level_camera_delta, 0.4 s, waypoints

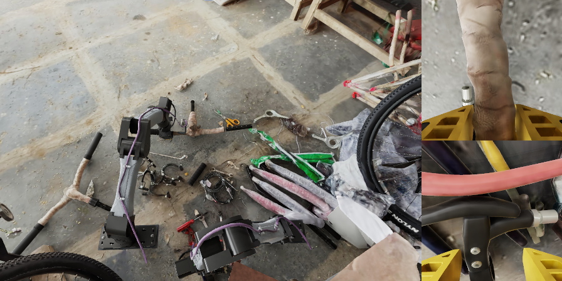R 0 1083 26, 15 98 -12, 99 -14 9, 46. L -221 1071 646, 5 98 18, 5 18 -98, 29. Camera 1123, 0 87 49, 100 1 0

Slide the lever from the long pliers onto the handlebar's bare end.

R495515501502500504499 L500500500500500500471
